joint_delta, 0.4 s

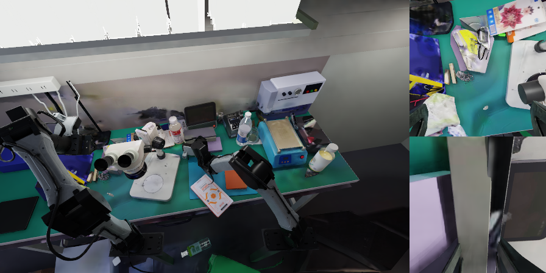R joints 46 140 84 32 38 -76, 492 47 47, 95 9 -31, 31 5 95, 33. L joints 41 89 110 -87 18 37, 273 482 315, 49 2 -87, 1 -100 -2, 98. Camera -129 21 862, 62 0 -78, -3 -100 -2

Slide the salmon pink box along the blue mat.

R514466419616538462486 L500500500500500500501
